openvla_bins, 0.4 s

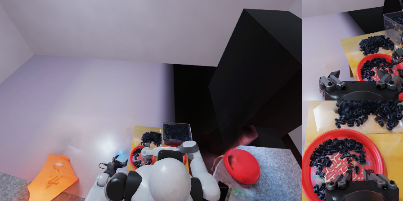R -44 552 1394, -2 44 90, 100 5 -1, 27. L -246 504 1251, 30 -18 94, 92 30 -24, 90. Camera 1483, 2 -65 -76

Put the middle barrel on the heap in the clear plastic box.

127 134 136 129 137 137 80 128 128 128 128 128 128 255
